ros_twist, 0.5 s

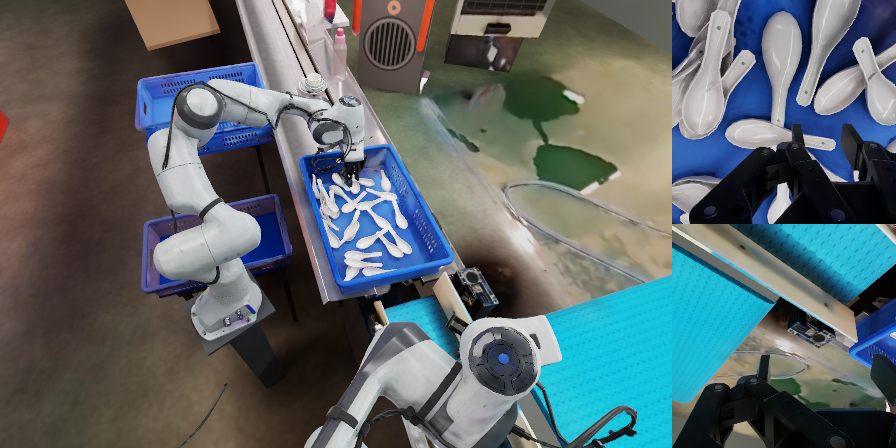R 341 -252 369, 46 5 -88, -25 96 -7, 82. L 575 443 85, 3 -7 -100, 98 20 1, 37. Camera -19 -244 1051, 35 47 -81, 80 -59 0

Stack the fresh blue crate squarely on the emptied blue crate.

right_twist: {linear: {x: -0.019, y: 0.116, z: -0.037}, angular: {x: -0.06, y: 0.03, z: 0.25}}
right_gripper: {position: 0.082}
left_twist: {linear: {x: 0.040, y: 0.020, z: 0.048}, angular: {x: -0.09, y: -0.01, z: 0.33}}
left_gripper: {position: 0.043}
